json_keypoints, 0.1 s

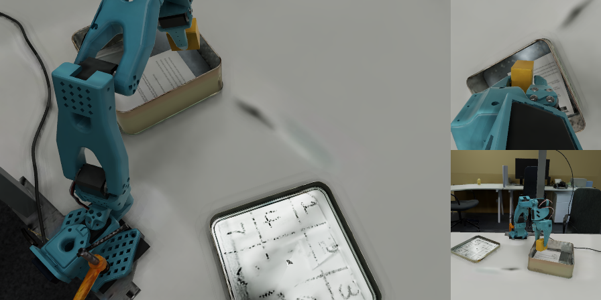R 246 96 108, 26 7 -96, -68 -70 -23, 24. Camera -10 -207 534, 34 30 -89, 66 -75 0
{"arm": {"points": [215.2, 86.9, 223.2, 260.8, 111.0, 112.7, 231.4, 80.5, 102.5]}}

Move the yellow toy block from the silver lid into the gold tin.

{"arm": {"points": [200.2, 124.5, 219.6, 237.2, 147.7, 106.9, 220.7, 125.3, 100.5]}}
